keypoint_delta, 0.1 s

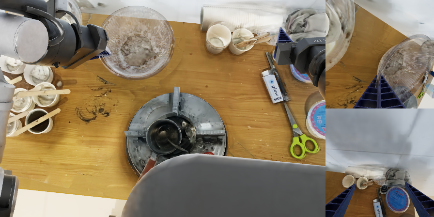R 270 658 272, -6 61 79, 100 2 6, 103. L -123 806 280, 43 87 24, 82 -49 30, 2. Camera 868, 0 98 19, 100 0 0

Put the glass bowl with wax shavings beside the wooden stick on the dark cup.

L499495501497503500504498503
